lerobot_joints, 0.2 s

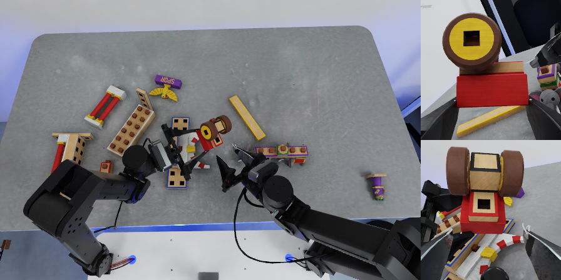R joints 47 73 16 52 7 22, 269 -57 157, 77 63 -11, 55 -74 -38, 65. L joints -27 104 29 80 37 23, 313 18 150, 42 -91 5, -82 -40 -42, 63. Camera 5 -8 847, 41 0 -91, -1 -100 0
{"right_j1.pos": 47.3, "right_j2.pos": 72.5, "right_j3.pos": 15.6, "right_j4.pos": 52.0, "right_j5.pos": 7.3, "right_j6.pos": 21.8, "right_grip.pos": 74, "left_j1.pos": -26.5, "left_j2.pos": 104.1, "left_j3.pos": 28.7, "left_j4.pos": 79.7, "left_j5.pos": 36.9, "left_j6.pos": 23.4, "left_grip.pos": 71}

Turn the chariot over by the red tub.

{"right_j1.pos": 47.5, "right_j2.pos": 77.8, "right_j3.pos": 15.7, "right_j4.pos": 60.4, "right_j5.pos": 7.2, "right_j6.pos": 22.4, "right_grip.pos": 74, "left_j1.pos": -26.5, "left_j2.pos": 104.1, "left_j3.pos": 28.7, "left_j4.pos": 79.7, "left_j5.pos": 36.9, "left_j6.pos": 23.4, "left_grip.pos": 25}
